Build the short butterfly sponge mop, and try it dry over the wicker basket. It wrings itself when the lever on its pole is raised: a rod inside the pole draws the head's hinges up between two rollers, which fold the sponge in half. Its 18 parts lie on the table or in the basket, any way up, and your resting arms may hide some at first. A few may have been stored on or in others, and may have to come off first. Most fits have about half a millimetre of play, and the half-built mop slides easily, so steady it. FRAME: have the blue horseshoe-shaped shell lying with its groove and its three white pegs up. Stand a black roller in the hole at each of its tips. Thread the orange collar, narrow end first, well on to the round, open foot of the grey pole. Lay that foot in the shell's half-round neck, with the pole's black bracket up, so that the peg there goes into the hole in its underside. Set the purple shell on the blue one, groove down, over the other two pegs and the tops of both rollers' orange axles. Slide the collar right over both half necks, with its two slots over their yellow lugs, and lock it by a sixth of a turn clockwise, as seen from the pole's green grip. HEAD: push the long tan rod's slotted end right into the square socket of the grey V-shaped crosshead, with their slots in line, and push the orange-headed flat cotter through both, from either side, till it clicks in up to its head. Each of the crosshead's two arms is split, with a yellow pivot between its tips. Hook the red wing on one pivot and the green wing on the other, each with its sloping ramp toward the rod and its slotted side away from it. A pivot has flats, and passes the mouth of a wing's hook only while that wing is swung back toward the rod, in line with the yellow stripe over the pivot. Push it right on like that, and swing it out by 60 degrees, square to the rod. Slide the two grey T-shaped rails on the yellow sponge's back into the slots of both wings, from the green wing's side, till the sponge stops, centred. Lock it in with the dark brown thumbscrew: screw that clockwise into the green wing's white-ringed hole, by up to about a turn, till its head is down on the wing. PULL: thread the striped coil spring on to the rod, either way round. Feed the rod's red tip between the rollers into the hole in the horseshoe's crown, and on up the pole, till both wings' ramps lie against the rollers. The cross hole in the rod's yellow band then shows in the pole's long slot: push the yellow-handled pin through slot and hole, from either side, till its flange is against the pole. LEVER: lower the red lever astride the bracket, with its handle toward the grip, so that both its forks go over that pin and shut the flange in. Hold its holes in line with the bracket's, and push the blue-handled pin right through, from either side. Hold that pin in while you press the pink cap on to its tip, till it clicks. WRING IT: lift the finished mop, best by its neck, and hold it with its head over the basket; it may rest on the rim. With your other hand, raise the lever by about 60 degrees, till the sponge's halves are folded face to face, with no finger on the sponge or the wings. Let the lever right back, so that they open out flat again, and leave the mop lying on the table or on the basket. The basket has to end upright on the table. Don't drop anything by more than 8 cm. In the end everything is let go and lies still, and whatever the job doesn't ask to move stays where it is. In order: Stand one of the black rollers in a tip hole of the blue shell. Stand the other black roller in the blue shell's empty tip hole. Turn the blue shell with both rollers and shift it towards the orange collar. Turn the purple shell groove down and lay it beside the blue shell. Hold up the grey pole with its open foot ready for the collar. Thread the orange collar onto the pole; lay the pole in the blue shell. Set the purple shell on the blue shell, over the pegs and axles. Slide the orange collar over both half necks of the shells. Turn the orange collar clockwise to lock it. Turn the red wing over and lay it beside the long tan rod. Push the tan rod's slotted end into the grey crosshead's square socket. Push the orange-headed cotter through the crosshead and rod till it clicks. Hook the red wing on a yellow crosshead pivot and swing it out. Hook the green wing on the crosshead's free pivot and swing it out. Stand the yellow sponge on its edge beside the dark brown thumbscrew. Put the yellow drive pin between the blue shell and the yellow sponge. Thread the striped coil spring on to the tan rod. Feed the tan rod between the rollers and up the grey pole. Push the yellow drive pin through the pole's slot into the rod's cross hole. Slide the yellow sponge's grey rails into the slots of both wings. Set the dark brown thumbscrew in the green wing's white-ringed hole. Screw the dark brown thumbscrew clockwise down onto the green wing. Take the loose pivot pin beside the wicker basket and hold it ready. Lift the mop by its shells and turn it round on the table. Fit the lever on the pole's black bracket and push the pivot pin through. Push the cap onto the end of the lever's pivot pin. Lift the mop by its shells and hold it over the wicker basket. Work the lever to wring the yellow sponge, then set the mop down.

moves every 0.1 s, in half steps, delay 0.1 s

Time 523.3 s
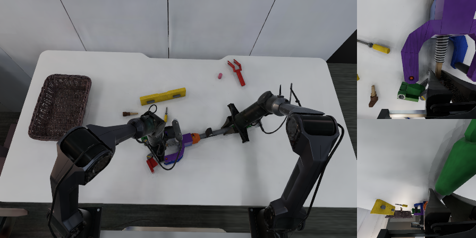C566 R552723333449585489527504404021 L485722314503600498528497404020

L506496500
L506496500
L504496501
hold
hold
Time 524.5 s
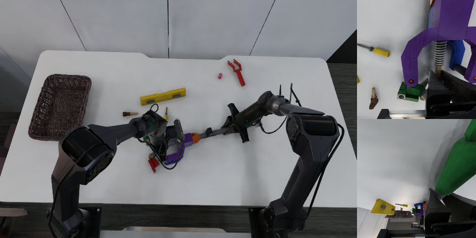C566 R552723333449585489527504404021 L487722315504600498527497404020

L518500506
L518500506
L518500506
L514500505
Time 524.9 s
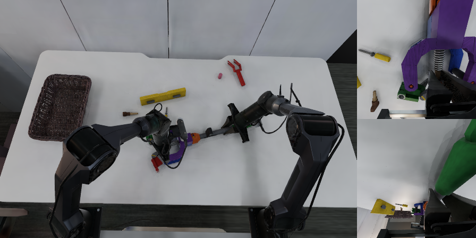C566 R552723333449585489527504404021 L490722315504600497527496404020

L507500502
L504500501
hold
hold
hold
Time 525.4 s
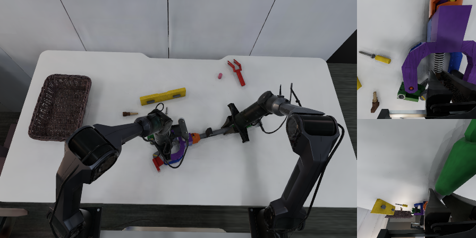C566 R552723333449585489527504404021 L491722315504600497527496404020

hold
hold
hold
hold
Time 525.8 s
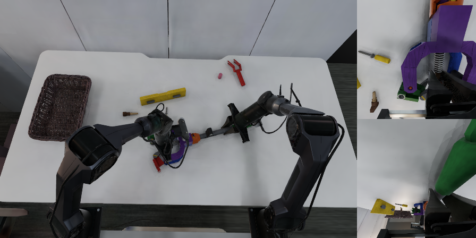C566 R552723333449585489527504404021 L491722315504600497528496404020

L505500503
L507500504
L510500506504500499490
L509502504
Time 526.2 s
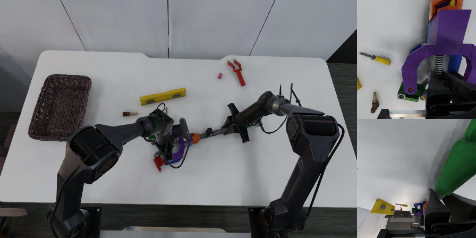C566 R552723333449585489527504404021 L492722316504600497528497404020

L510502506504500501490
L512502505
L514500507504500501490
L512500505
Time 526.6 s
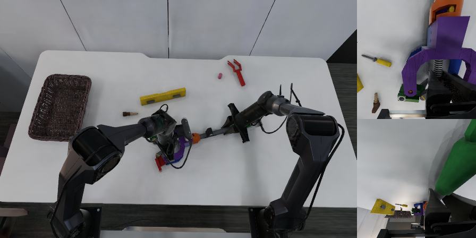C566 R552723333449585489527504404021 L493722316503600499528498404020

L507502504
hold
hold
hold
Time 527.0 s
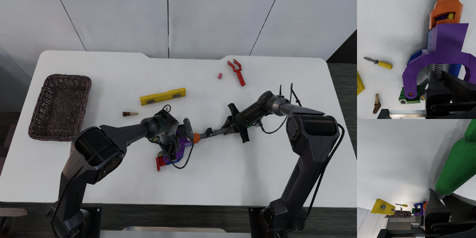C566 R552723333449585489527504404021 L495723317503600500528499404020

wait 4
L498500500502502500516
L498500500502502500516
L498500500502500500512
hold
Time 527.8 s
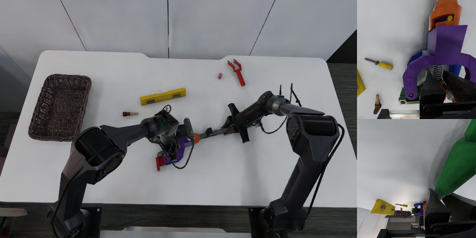C566 R552723333449585489527504404021 L495723317503600501528500404035

L495500497
L495500497
L495500497
L496500499
hold
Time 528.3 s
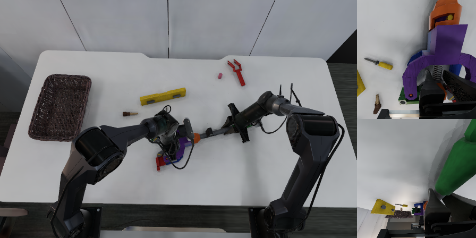C566 R552723333449585489527504404021 L495723317503600501528500404035

hold
hold
L498474500
L498448499
L495430497
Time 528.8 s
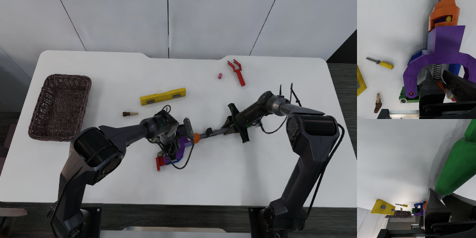C566 R552723333449585489527504404021 L495720317504600502528501404035

L491422496
L474436494
L458452490500500498500
L454470489
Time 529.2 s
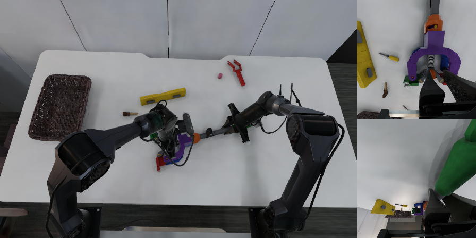C566 R552723333449585489527504404021 L494709316505600503528501404035

L453486487498502499500
L462492489
L471496491499502496500
L480496493
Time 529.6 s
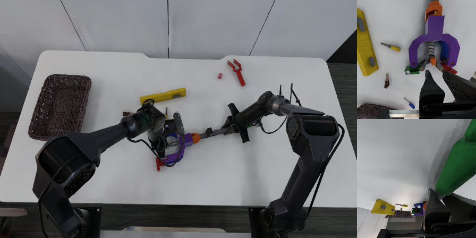C566 R552723333449585489527504404021 L486706314504600503528501404035

L484496494
L486496495
L486498495499500496500
L486498495
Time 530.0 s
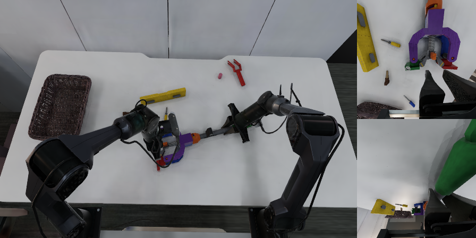C566 R552723333449585489527504404021 L482705314506600503528501404035

L491498496
L495500497
hold
hold
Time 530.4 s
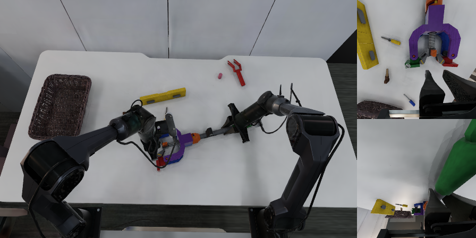C566 R552723333449585489527504404021 L480705313506600503528501404035

hold
hold
hold
hold
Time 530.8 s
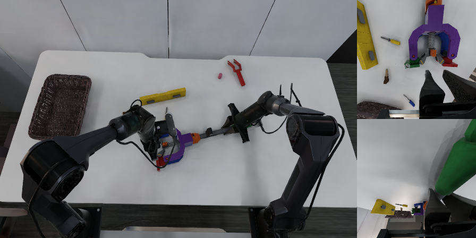C566 R552723333449585489527504404021 L480705313507600503528501404035

hold
hold
L511474526505470495500
L520448553513440493500
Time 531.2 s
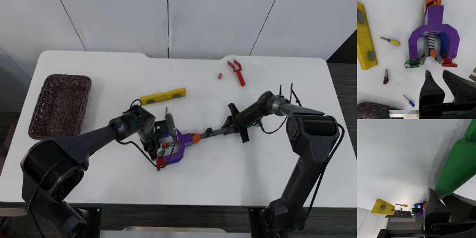C566 R552723333449585489527504404021 L481705313507600503529501404035

L527446574514418492500
L527456582511410495500
L521478583508408498500
L520498579504408499500
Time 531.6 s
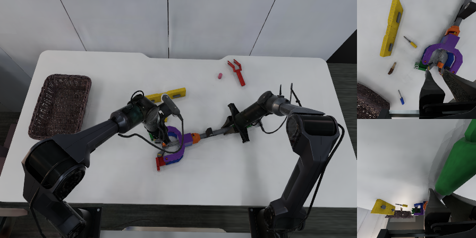C566 R552723333449585489527504404021 L486697325510598514567504426035

L519522576502408501500
L524538576503408503500
L522576569500416508500
L518606561497426511500
